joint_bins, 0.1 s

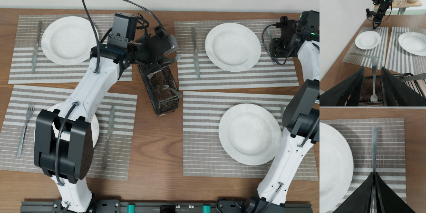R joints -16 142 119 -40 -11 -17, 569 -391 46, 48 4 -87, 5 -100 -2, 5. L joints -17 111 88 -25 43 44, 447 8 192, 29 -79 -55, -95 -28 -11, 37. Camera 28 50 907, 34 -2 -94, 1 -100 2

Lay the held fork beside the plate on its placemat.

128 128 125 132 128 128 0 128 129 129 128 128 127 107
